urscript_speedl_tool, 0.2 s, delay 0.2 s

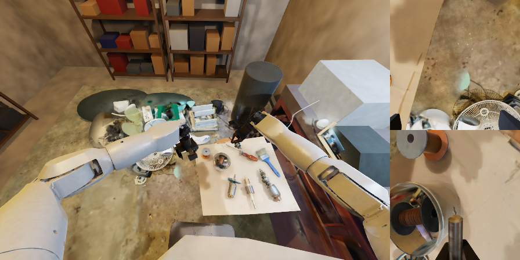R 240 748 439, -49 86 -16, 59 46 67, 9. L -38 744 345, 11 97 -22, -89 0 -45, 74. Base. Camera 907, 0 82 58, 100 0 0

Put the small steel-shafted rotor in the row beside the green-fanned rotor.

speedl(in_tool([-0.007, -0.093, 0.090, 0.10, 0.00, 0.03]), a=5) # right
rq_move(255) # right
speedl(in_tool([0.000, 0.000, 0.000, 0.00, 0.00, 0.00]), a=5) # left
rq_move(40) # left
set_base([0.000, 0.000, 0.00])
